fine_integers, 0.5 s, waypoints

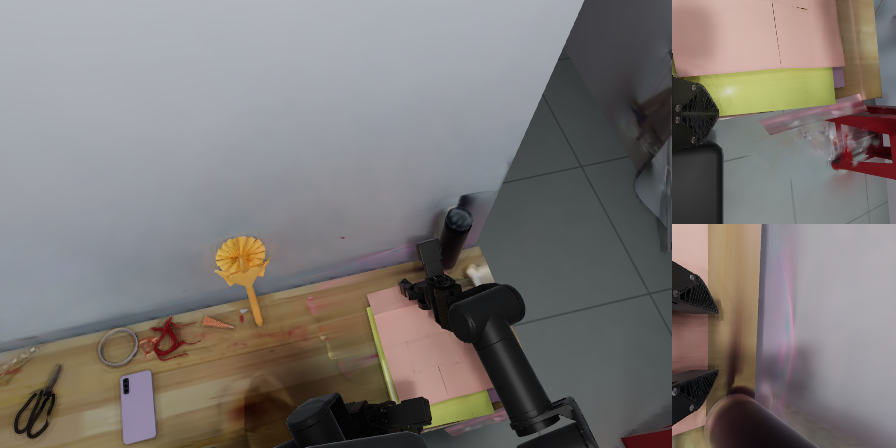R 566 -193 18, 56 12 -82, 21 -98 0, 53. L 233 -138 22, 2 -58 -81, -100 -3 0, 0. Camera 63 10 1252, 48 -1 -88, -6 -100 -2
56593,-19284,1838,-29232,-3126,-9166,5251,23320,-13790,2171,19015,-18427,6100,0

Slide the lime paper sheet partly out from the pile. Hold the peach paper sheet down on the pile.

56594,-19285,1841,-29254,-3133,-9127,5182,23287,-13745,2140,19077,-18397,6048,0
